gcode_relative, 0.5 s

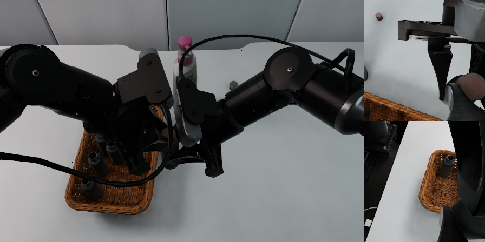R 230 25 259, -13 74 -65, 99 17 -1, 30. L 227 36 309, 16 -58 -80, -96 -28 1, 23. Camera 3 2 696, 55 1 -84, 0 -100 -1

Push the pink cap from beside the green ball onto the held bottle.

T1 G91 G1 X-2.7 Y1.5 Z-0.1 A0.1 B0.1 C0.4 S18.0
T2 G91 G1 X0.2 Y0.4 Z-1.8 A0.0 B0.0 C0.0 S12.5
